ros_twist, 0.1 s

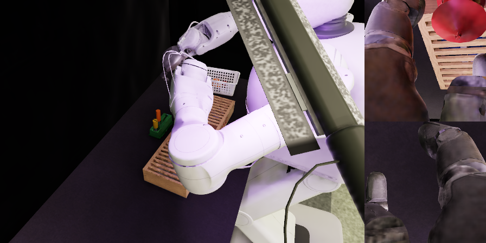R 544 -196 139, 12 -32 -94, -94 -34 0, 42, tips -52 -69 201, -48 -120 201, -26 -77 96, -5 -81 91, 14 -87 80. L 342 16 186, -2 0 -100, 52 -86 -1, 58, tips -49 62 200, -48 129 199, -22 72 103, -2 75 100, 16 82 88. Camera 82 756 804, 30 -69 -66, -91 -40 1

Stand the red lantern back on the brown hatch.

right_twist: {linear: {x: 0.000, y: 0.000, z: 0.000}, angular: {x: 0.00, y: 0.00, z: 0.00}}
right_gripper: {position: 0.045}
right_thumb: {thumb_x: 0.000, thumb_y: 0.000, thumb_z: 0.000}
right_index: {index_x: 0.000, index_y: 0.000, index_z: 0.000}
right_middle: {middle_x: 0.000, middle_y: 0.000, middle_z: 0.000}
right_ring: {ring_x: 0.000, ring_y: 0.000, ring_z: 0.000}
right_little: {little_x: 0.000, little_y: 0.000, little_z: 0.000}
left_twist: {linear: {x: -0.003, y: -0.003, z: 0.102}, angular: {x: 0.00, y: 0.00, z: 0.00}}
left_gripper: {position: 0.060}
left_thumb: {thumb_x: 0.000, thumb_y: 0.000, thumb_z: 0.000}
left_index: {index_x: 0.000, index_y: 0.000, index_z: 0.000}
left_middle: {middle_x: 0.000, middle_y: 0.000, middle_z: 0.000}
left_ring: {ring_x: 0.000, ring_y: 0.000, ring_z: 0.000}
left_little: {little_x: 0.000, little_y: 0.000, little_z: 0.000}
